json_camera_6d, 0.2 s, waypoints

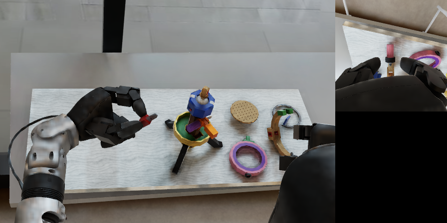R 251 90 852, -28 22 93, -92 21 -32, 34, tips -21 77 125, -19 119 116, -53 60 56. L -41 16 702, 90 23 -37, 41 -76 51, 10, tips 1 73 125, 0 90 128, 42 40 58. Camera 780, 14 -61 -78
{"right": {"position": [0.251, 0.090, 0.852], "rotation": [0.267, 0.952, -0.147, -0.923, 0.209, -0.324], "gripper": 0.034, "thumb": [-0.021, 0.077, 0.125], "index": [-0.019, 0.119, 0.116], "middle": [-0.053, 0.060, 0.056]}, "left": {"position": [-0.041, 0.016, 0.702], "rotation": [0.158, 0.609, 0.777, 0.406, -0.758, 0.511], "gripper": 0.010, "thumb": [0.001, 0.073, 0.125], "index": [0.000, 0.090, 0.128], "middle": [0.042, 0.040, 0.058]}}

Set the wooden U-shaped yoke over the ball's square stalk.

{"right": {"position": [0.250, 0.092, 0.861], "rotation": [0.267, 0.952, -0.147, -0.924, 0.209, -0.321], "gripper": 0.040, "thumb": [-0.021, 0.078, 0.124], "index": [-0.019, 0.118, 0.116], "middle": [-0.053, 0.060, 0.056]}, "left": {"position": [-0.041, 0.016, 0.702], "rotation": [0.159, 0.609, 0.777, 0.406, -0.758, 0.511], "gripper": 0.000, "thumb": [0.001, 0.073, 0.125], "index": [0.000, 0.091, 0.128], "middle": [0.042, 0.040, 0.058]}}
